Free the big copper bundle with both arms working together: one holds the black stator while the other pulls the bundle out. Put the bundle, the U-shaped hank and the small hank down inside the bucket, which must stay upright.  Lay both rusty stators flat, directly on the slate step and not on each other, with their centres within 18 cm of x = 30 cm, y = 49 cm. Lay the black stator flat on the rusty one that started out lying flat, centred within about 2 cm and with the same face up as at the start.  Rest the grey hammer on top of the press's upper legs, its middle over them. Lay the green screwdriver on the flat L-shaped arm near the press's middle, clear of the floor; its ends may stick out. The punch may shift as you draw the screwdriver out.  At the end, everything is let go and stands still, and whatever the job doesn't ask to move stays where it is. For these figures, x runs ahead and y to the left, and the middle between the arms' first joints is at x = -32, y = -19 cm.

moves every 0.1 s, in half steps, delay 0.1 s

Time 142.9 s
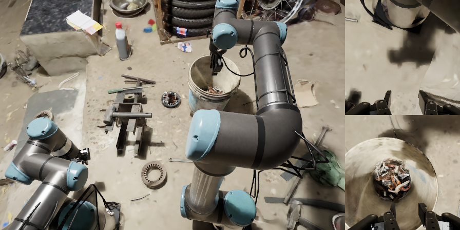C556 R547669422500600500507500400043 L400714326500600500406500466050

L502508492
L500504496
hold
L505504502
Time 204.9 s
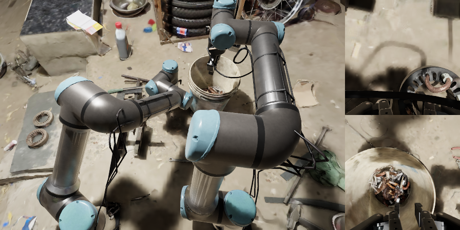C556 R546670422500600500456500410030 L497747429500600500488500599046

L499504498500500500460
L500502500
L500502500500500500463
L499502498500500500474
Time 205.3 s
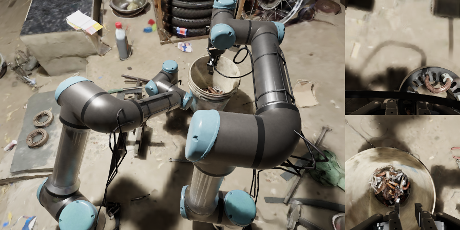C556 R546670422500600500456500410030 L497747429500600500488500599026

L499502498500500500474
L499502498500500500474
L499474498
L499446498500498500490
L491402482500484500490
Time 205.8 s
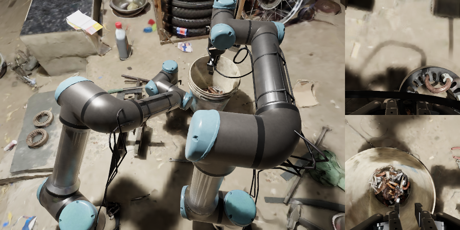C556 R546670422500600500456500410030 L497747429500600500488500599026

L486364469500470500490
L480336454502456499490
L473326442502446499490
L478364451502456499490
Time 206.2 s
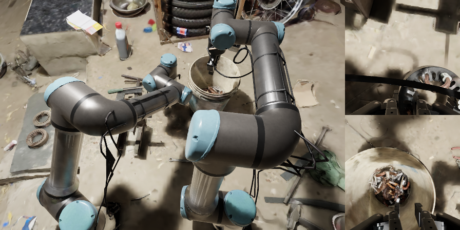C556 R546670422500600500456500410029 L495734426499600499478500597025

L476362447502452499490
L475360445502450499490
L473346437500444500490
L470334432500440500490
